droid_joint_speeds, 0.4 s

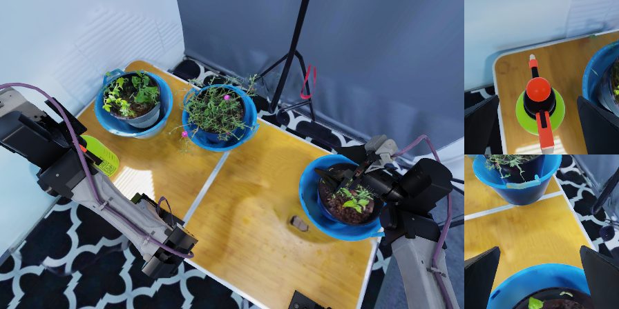R joints 11 85 64 0 -60 -18, 357 -97 252, 30 94 -18, 95 -30 -2, 87. L joints 83 40 57 -35 7 3, 52 560 306, 25 92 -30, 97 -26 -1, 87. Camera 31 16 806, 35 20 -92, 49 -87 0

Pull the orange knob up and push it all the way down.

[0.00, 0.00, 0.00, 0.00, 0.00, 0.00, 0.01, 0.09, -0.06, 0.13, -0.24, 0.09, 0.03, 0.00]
